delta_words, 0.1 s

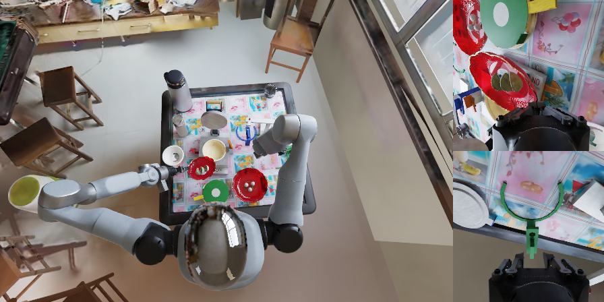R 338 1207 458, 58 77 27, -42 0 91, 34. L -225 1230 339, 50 79 35, -81 57 -13, 2. Camera 1361, 0 94 34, 100 0 0

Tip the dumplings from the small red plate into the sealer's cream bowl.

R right 0 open 1 L right 54 up 11 away 4 tipnear 6 ccw 10 tipright 1 close 2
